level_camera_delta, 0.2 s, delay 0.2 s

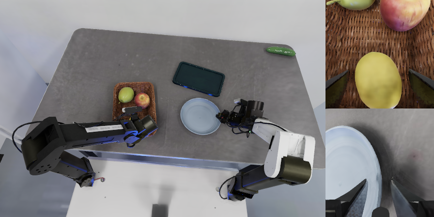R 297 823 399, -43 74 51, 86 52 -3, 29. L -105 794 353, -10 78 62, 99 1 14, 76. Camera 848, 2 88 47, 100 -2 0

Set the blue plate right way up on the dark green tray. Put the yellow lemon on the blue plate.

R499502501500501500471 L498511505501499499459
